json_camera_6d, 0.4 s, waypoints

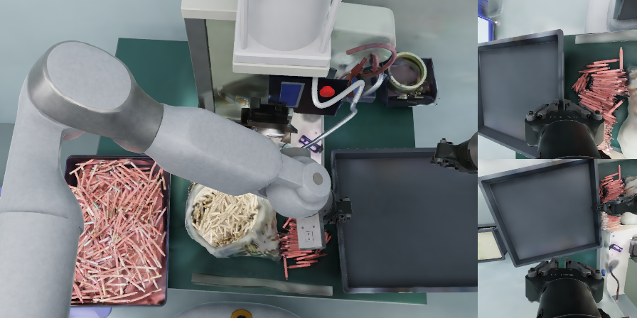R 360 7 859, -3 10 100, -97 -24 0, 14. L 211 129 979, 43 30 85, -90 16 39, 11. Camera 1009, 0 -34 -94
{"right": {"position": [0.360, 0.007, 0.859], "rotation": [-0.238, 0.966, -0.100, -0.971, -0.239, -0.001], "gripper": 0.014}, "left": {"position": [0.211, 0.129, 0.979], "rotation": [0.022, 0.940, -0.340, -0.904, 0.164, 0.394], "gripper": 0.011}}

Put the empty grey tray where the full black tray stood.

{"right": {"position": [0.360, 0.007, 0.859], "rotation": [-0.238, 0.966, -0.100, -0.971, -0.239, -0.001], "gripper": 0.013}, "left": {"position": [0.209, 0.136, 0.997], "rotation": [0.022, 0.938, -0.345, -0.906, 0.164, 0.390], "gripper": 0.000}}
